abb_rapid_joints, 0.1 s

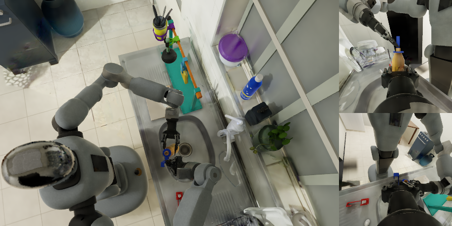R joints -133 -55 89 91 51 36 -75, 357 -56 244, -47 42 -77, 36 89 27, 4. L joints 17 -45 34 -81 -42 -14 75, 393 -12 159, -35 -89 -31, -89 42 -20, 53. Camera 347 -166 1444, 8 28 -96, 96 -29 0
T_ROB_R: MoveAbsJ [-132.7,-55.5,88.8,91.0,50.7,36.5,-75.4], vmax, fine, tool0;
T_ROB_R: g_MoveTo 3.9;
T_ROB_L: MoveAbsJ [17.0,-45.5,34.1,-81.2,-42.4,-13.8,74.9], vmax, fine, tool0;
T_ROB_L: g_MoveTo 53.3;

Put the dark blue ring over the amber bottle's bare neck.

T_ROB_R: MoveAbsJ [-132.4,-55.4,88.8,91.1,51.3,36.4,-75.9], vmax, fine, tool0;
T_ROB_R: g_MoveTo 0.0;
T_ROB_L: MoveAbsJ [17.1,-45.4,34.1,-81.4,-42.7,-13.9,75.0], vmax, fine, tool0;
T_ROB_L: g_MoveTo 12.5;
